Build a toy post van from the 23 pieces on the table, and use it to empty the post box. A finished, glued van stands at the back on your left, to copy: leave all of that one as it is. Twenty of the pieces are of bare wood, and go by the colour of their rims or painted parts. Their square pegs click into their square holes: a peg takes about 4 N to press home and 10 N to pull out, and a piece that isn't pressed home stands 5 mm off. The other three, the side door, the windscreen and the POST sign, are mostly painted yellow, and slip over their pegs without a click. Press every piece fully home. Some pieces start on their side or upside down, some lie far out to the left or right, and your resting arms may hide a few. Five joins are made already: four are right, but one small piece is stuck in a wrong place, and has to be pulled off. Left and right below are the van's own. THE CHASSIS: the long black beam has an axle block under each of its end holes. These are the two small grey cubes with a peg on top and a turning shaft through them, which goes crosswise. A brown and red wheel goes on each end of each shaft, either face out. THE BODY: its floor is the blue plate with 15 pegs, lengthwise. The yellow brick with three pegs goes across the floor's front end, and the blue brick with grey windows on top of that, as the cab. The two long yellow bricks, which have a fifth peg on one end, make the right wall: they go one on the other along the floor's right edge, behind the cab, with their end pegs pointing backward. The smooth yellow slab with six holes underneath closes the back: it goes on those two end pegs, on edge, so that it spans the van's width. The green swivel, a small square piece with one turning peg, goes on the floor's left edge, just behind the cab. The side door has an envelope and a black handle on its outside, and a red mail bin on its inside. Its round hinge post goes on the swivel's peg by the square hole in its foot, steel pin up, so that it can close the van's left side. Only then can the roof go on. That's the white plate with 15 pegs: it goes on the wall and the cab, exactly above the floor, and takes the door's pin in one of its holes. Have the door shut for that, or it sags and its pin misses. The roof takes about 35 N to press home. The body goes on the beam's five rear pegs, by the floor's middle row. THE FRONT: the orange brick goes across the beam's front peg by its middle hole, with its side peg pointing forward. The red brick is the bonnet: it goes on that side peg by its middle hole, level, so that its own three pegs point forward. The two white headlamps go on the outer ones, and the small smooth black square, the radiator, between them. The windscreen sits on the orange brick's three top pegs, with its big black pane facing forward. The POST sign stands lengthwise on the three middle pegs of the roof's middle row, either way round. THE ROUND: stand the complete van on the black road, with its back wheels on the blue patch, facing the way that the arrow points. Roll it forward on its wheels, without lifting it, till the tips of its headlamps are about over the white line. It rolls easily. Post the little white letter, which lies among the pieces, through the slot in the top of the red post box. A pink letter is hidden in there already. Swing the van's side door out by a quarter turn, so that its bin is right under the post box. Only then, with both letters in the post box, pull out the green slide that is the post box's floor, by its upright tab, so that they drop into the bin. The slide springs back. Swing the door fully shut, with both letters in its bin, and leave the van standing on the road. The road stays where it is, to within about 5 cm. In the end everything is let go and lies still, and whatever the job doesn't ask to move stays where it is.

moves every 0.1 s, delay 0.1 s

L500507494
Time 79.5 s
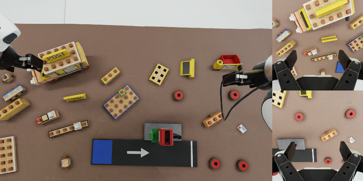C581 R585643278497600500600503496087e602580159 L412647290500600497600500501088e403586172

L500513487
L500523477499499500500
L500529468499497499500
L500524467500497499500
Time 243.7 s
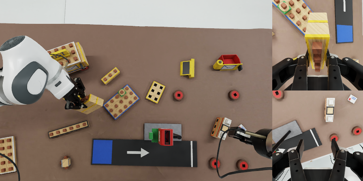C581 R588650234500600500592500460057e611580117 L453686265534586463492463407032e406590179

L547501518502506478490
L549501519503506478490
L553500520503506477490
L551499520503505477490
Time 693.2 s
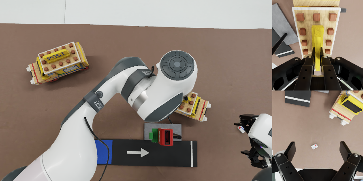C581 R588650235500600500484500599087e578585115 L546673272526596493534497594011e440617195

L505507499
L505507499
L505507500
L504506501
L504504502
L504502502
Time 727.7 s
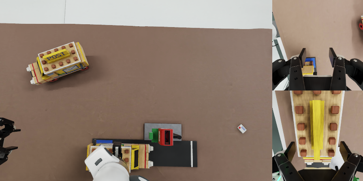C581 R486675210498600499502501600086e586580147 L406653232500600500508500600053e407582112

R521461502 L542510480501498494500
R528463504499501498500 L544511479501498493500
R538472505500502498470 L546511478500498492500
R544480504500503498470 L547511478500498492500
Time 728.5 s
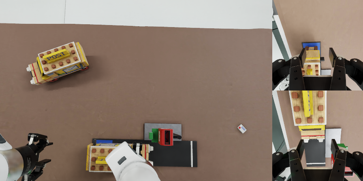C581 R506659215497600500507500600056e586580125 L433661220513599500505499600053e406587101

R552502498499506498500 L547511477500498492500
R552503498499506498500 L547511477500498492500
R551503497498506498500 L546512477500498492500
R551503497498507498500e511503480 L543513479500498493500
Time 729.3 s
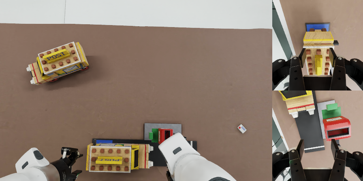C581 R536658221497600501522499598056e589583111 L455670209523597500503499600053e403590095

R551505498497508497500 L522513492499499496500
R552505499497508497500 L518512494499499497500
R554504500497508496500 L516511495
R556504501497508496500 L515510496
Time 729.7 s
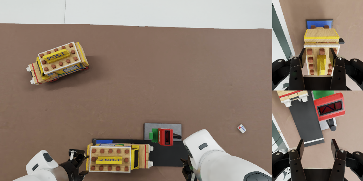C581 R548659222495600501529500596056e590584108 L458675208523597501502499600053e403590095

R557504502497508495500 L515505497499500497500
R558505502497509495500 L514502498498500497500
R558505501497509494500 L513499498498500497500
R557506501497509494500 L513498498498500497500
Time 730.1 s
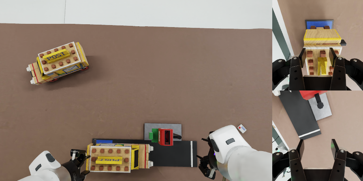C581 R564658225495600502539501592056e590585106 L458677207523597502502498600053e403590095

R557507501497508494500e504498503 L513498498498500497500
R557507501497508495500e505497505 L513498498498500497500
R556511501497508495500 L511499498498500498500
R555514503497509495500 L508499499
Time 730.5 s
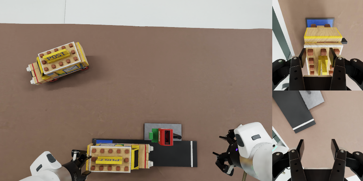C581 R579659226495600502547501588056e590585106 L460677207525597501502498600053e403590095

R555517504497509495500 L506499501
R554521505497508495500 L504499502
R553525505497508495500 L503499503
R551528505496508495500 L501499502
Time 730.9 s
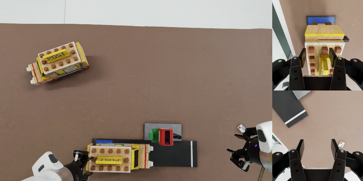C581 R591662228496600503555500584056e589585107 L462677206525597500501499600053e402590096

R549532506495508496500 Le506500500
R547536507495507496500 Le505501498
R546539507495507497500 L498499500
R543543507494506497500 L497500500
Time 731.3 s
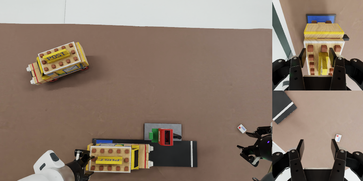C581 R604668230497600504562498578056e588584109 L462676207526597500501500600053e403589097

R541545506494506497500 L497500500
R539546506494506497500 L498500499
R537547506494505497500 L498499499
R537548505494505497500 L499499498
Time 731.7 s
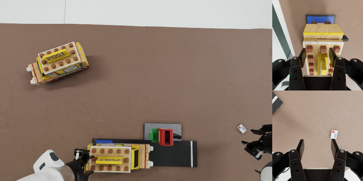C581 R617680232498600505569498572056e590581117 L462677207525597500501500600053e404589097

R536549505494505497500 L499499498
R535550504494504498500 L499499498
R533551504494504498500 L498499498
R532552504494503498500 L498499499
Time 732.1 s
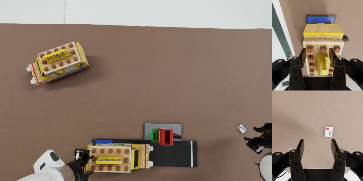C581 R625690234498600505573498568056e592579125 L462677207525597500501500600053e404589097

R523541502494502498500 L499499499
R519539502494501498500 L499499499
R517536502494500498500 L499499499
R516535501495499498500 L499499499
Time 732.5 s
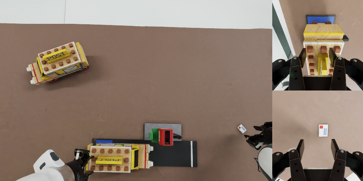C581 R632699235499600504576498565056e596577133 L462677207525597499502500600053e404589097

R514534500495499499500
R511530499494499499500
R508528499494498499500
R506526499495498499500
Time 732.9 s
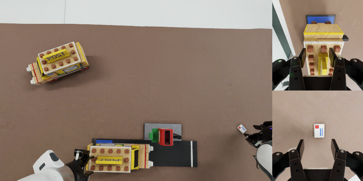C581 R635706235499600504577498564056e600577139 L462676207525597500502500600053e404589096

R505525500495498499500
R504524499495497498500
R504524498495497498500
R504524498495497499500
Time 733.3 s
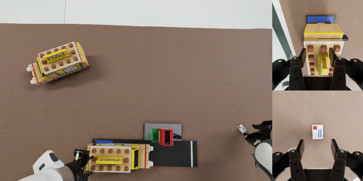C581 R636708236499600504577498564056e601577142 L462676207525597500502500600053e404589096

R503523497495498499500
R503520497495498499500
R502518497495498499500
R502516498495497499500
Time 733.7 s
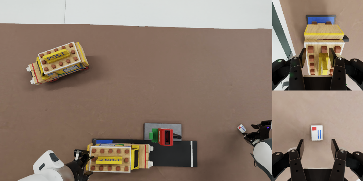C581 R637711236499600504577498563056e602577143 L462677207525597500502500600053e404589096

R501515498495497499500
R501515498495497499500
R501515498495497499500
R501513499495498499500
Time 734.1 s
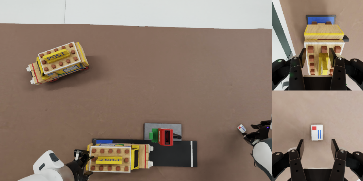C581 R637712235499600503576498565056e603577144 L462677207525597500502500600053e404589096

R501510501497500499500
R500505503
R500501503
R499498502
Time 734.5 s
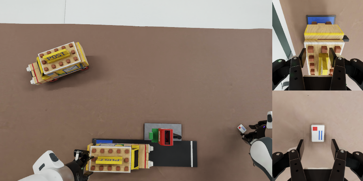C581 R637715235500600500575500566056e604577148 L462677207525597500502500600053e404589096

R499496501
R499497499
R498497498
R498498498
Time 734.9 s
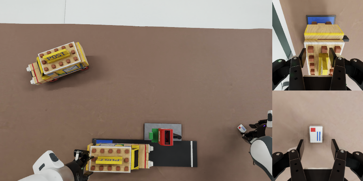C581 R637715236500600500576500565056e605577148 L462676207525597500502500600053e404589096

R498498498
R498498498
R498498498
R498498498
R498498498
R499498498
R499498497
R499499497
R499500497
R499501498
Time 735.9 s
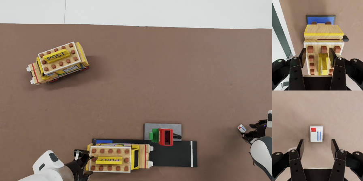C581 R637714236501600500576500565056e604577148 L462677207525597500502500600053e404589096

hold
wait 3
R500505501 L501501499
R500509501 L502502499
R500512501 L503502499
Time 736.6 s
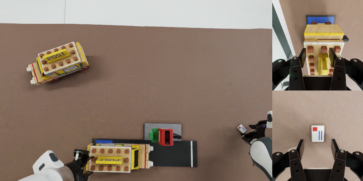C581 R637715235501600499576500565056e604577147 L462677207525597500501500600053e404589096

R501512502 L503502499
R502513504 L503505499
R502515505 L504507499
R502516506 L504509499
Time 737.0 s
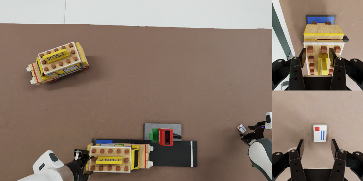C581 R636716234501600499576500565056e604577147 L462677207526597500501500600053e404589096

R502514506 L505510499
R502512506 L506511499
R502510506 L506509499
R502509506 L506507499
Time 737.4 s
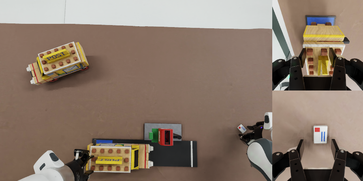C581 R636718234501600499576500565056e605578149 L462679207526597501500499600053e404589096

R502508506 L506505499
R502508506 L506504499
R502506504 L505504500
R502503504 L504503501
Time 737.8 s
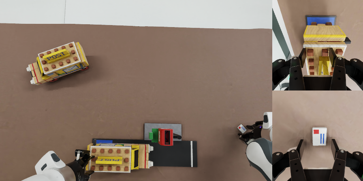C581 R636720234501600500576500565056e606578150 L462680206525597501501499600053e404589096

R502499504 L503503501
R502497503 L502502501
R502497501 L502501501
R501498499 L502499501
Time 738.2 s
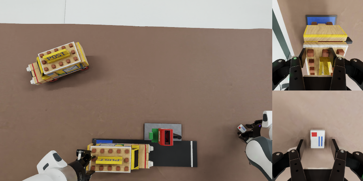C581 R637720236501600500576499565056e607578152 L463680206525597500501499600053e404589097

R501499498
R501499497
R501499497
R501499497
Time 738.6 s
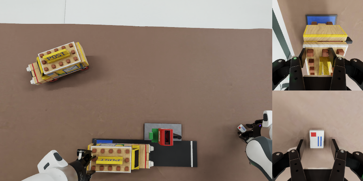C581 R637720236501600500576499565056e607578152 L463680206525597500501500600053e404589097

R500499498
hold
hold
hold
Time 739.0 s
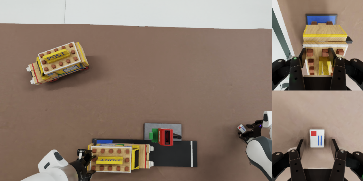C581 R637720235500600500576500565056e607578152 L463680207525597500502500600053e404588098

R500499500500500500460 L499499501500500500460
R500499500500500500460 L499499501500500500460
R500499500500500500460 L499500501500500500460
R500499500500500500460 L498501500500500500460
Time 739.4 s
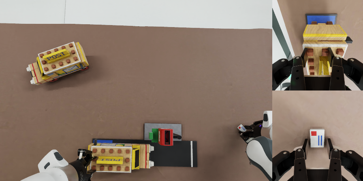C581 R637720235500600500576500565033e607578152 L464680207526597500502500600046e404588098

R500499499500501500473 L498501500500500500460
R500500499500501500473 L498501500500500500460
R500500499500501500473 L498501500
L498501500
L498501500
L498501500
L498501500
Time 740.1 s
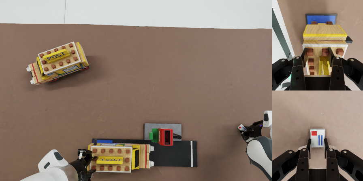C581 R637720235500600499577500564026e607578152 L463680207526597500502500600046e404588098

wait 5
L504501500
L509501500
L519501500
L529501500
L540501499
L548501499
L551501499
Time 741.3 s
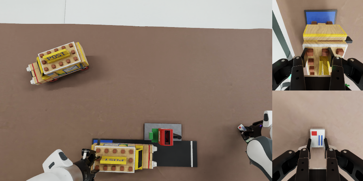C581 R637720235500600499577500564026e607578152 L468680207526597500503499600046e405587100

L553501498
L552501498
L552501498499497499490
L552501497498497499490
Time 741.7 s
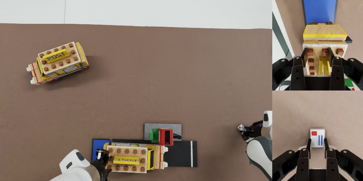C581 R637720235500600499577500564026e607578152 L480680207525597501504498600046e408585105

L552501496498497499490
L551501496498497500490
L550501496498498500490
L538501497
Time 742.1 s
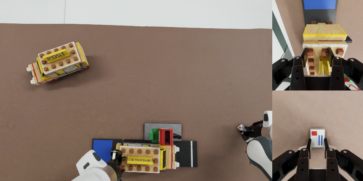C581 R637720235500600499577500564026e607578152 L493680207527596501503498600046e410583112

L533501497
L529501497
L528501496
L523501496
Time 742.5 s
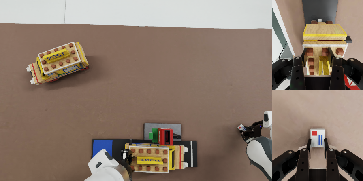C581 R637720235500600499577500564026e606578151 L502680207528596500503499600046e412581117

L520501496499498502490
L518501497499498502490
L517501497500498502490
L517501497500498502490
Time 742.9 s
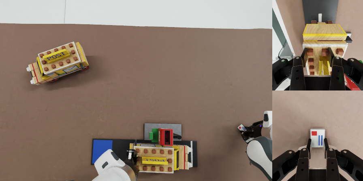C581 R637720235500600499577500564026e606578151 L506680207528596500503499600046e414581120

L517501497500498502490
L517501497499498502490
L516501497499498502490
L513501497499498502490
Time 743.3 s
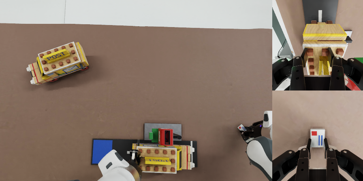C581 R637720235500600499577500564026e606578151 L508680206528596500503499600046e414581122

L510501497500498502490
L508501497500498502490
L507501497500498502490
L506501497
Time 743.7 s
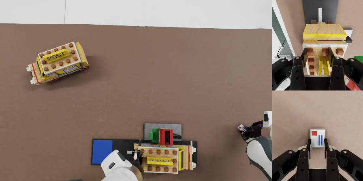C581 R637720235500600499577500564026e606578151 L510680206527596500503499600046e415581123

L504501498
L502501499
hold
hold
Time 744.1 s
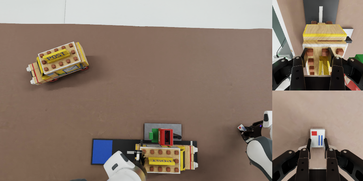C581 R637720235500600499577500564026e606578151 L511680206526596500502499600046e415580124

L498501499
L498501499
L498501499
L498501499
L498501499
L498501499
L498501499
L498501499
L498501500
L499501501
L499501501500500500514
L499501501500500500506
